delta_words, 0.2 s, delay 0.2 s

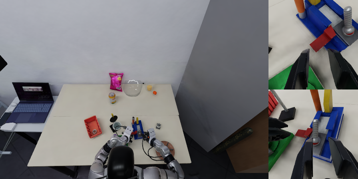R 87 1012 420, -60 41 69, 80 27 53, 23. L -14 1023 418, 36 70 62, 87 -1 -50, 28. Camera 1089, 1 76 65, 100 -2 0

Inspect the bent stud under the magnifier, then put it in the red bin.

R right 55 up 3 away 12 tipnear 1 cw 6 tipright 9 open 35 L right 30 up 21 away 7 tipaway 8 ccw 5 tipright 10 open 6
